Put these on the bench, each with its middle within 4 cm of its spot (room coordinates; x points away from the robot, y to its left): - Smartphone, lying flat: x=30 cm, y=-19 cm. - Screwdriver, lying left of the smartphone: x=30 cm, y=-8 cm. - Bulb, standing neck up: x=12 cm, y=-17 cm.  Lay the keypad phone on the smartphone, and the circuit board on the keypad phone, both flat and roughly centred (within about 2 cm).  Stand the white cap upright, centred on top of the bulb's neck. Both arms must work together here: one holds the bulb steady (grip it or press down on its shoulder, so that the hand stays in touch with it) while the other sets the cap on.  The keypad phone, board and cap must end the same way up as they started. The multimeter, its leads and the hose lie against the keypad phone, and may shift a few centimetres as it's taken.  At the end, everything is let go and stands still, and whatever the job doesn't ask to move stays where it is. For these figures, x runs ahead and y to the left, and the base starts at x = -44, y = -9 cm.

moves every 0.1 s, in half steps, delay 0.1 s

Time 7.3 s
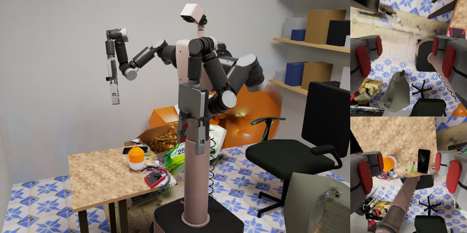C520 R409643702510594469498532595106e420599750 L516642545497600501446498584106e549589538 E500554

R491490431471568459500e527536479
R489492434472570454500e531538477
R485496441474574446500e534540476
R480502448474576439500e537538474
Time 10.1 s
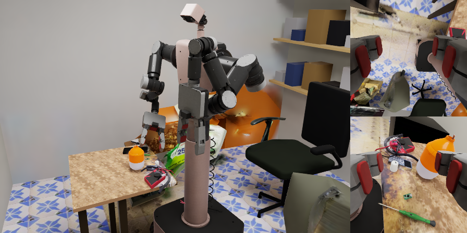C520 R466702672498544410405471488106e475621717 L516642545497600501446498584106e549589538 E500554

hold
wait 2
R503508495499502494500e499502502
R514528481500508481500e496502502
R525544464499512467500e491498499
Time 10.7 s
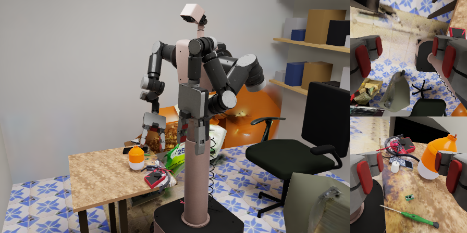C520 R467704670499544410404476489106e475621717 L516642545497600501446498584106e549589538 E500554

R532546452498514461500e488498500
R529538452499512467500e488498500
R519522465499506478500e492498497
R508508484500502493500e497500501
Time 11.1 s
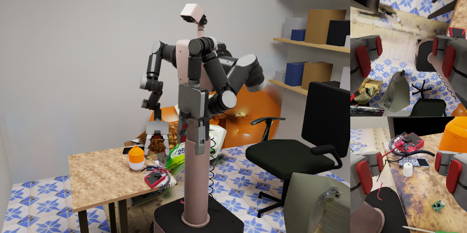C520 R473713662502544410400500498106e473621717 L516642545497600501446498584106e549589538 E500554

R500502496
hold
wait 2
R501506498498500499482
R499514497498500499482
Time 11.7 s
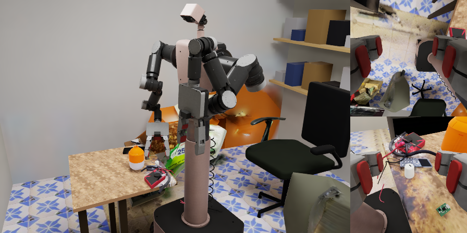C520 R474714660502543410400502498093e472621717 L516642545497600501446498584106e549589538 E500554

R499518497500500500488
R500516496500500500482e483504508
R500516493500500500485e479504511
R494516494500500500482
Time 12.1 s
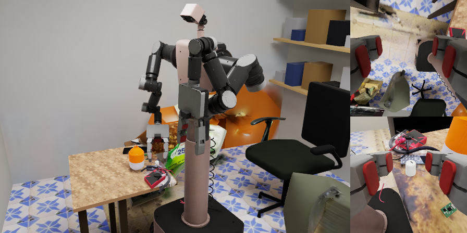C520 R474717659503543410400503498063e471623719 L516642545497600501446498584106e549589538 E500554

R499520494
R500524493500500500505
R500514496500500500469
R501504498500500500472
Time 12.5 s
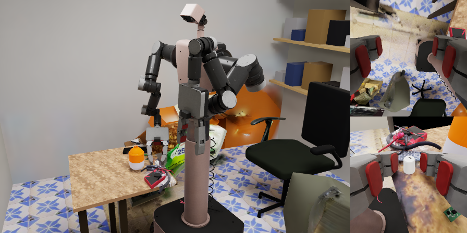C520 R474721658503543410400502498037e470624721 L516642545497600501446498584106e549589538 E500554

Re486500503
R501500498e483498504
R498498496
hold
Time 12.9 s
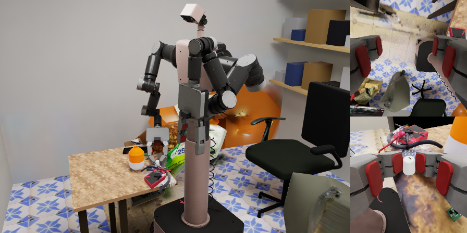C520 R474722658503543410400503498022e468624721 L516642545497600501446498584106e549589538 E500554

R500480500
R500460504
R498446529
R498440557e471488498
